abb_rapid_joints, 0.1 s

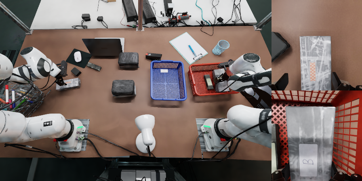R joints -39 2 19 -160 -42 162 16, 354 -651 45, 1 -21 -98, 6 -98 21, 78. L joints 12 0 3 -154 -3 151 98, 379 624 73, -6 -5 -100, -98 -17 7, 88. Camera -11 34 933, 32 2 -95, 0 -100 -2
T_ROB_R: MoveAbsJ [-39.1,1.9,19.0,-160.2,-41.7,162.4,16.2], vmax, fine, tool0;
T_ROB_R: g_MoveTo 78.4;
T_ROB_L: MoveAbsJ [12.2,0.2,3.3,-154.5,-3.5,150.7,98.1], vmax, fine, tool0;
T_ROB_L: g_MoveTo 88.4;

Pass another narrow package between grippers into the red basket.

T_ROB_R: MoveAbsJ [-39.2,4.1,18.6,-159.6,-43.0,163.3,16.6], vmax, fine, tool0;
T_ROB_R: g_MoveTo 38.1;
T_ROB_L: MoveAbsJ [11.7,-1.5,2.9,-156.4,-4.3,151.4,98.6], vmax, fine, tool0;
T_ROB_L: g_MoveTo 88.8;
